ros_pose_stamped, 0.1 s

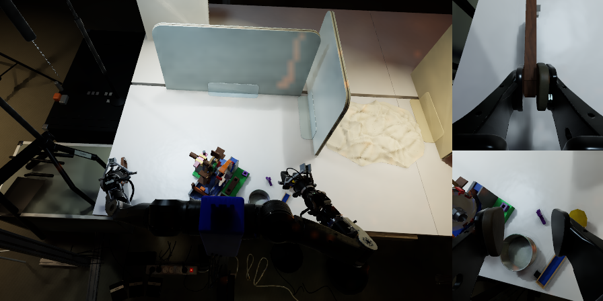R 265 -265 241, 75 29 -59, 10 -94 -33, 48. L 318 492 77, 60 16 -78, 25 -97 0, 12. Camera -200 -13 1278, 48 1 -88, 4 -100 1
right_pose: {position: {x: 0.2649, y: -0.2652, z: 0.2408}, orientation: {x: -0.891, y: 0.024, z: -0.418, w: 0.177}}
right_gripper: {position: 0.0477}
left_pose: {position: {x: 0.3182, y: 0.4921, z: 0.0767}, orientation: {x: -0.937, y: -0.122, z: -0.326, w: 0.041}}
left_gripper: {position: 0.0120}

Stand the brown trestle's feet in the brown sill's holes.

right_pose: {position: {x: 0.2651, y: -0.2654, z: 0.2410}, orientation: {x: -0.890, y: 0.025, z: -0.419, w: 0.177}}
right_gripper: {position: 0.0476}
left_pose: {position: {x: 0.3205, y: 0.4916, z: 0.0769}, orientation: {x: -0.937, y: -0.118, z: -0.327, w: 0.040}}
left_gripper: {position: 0.0000}
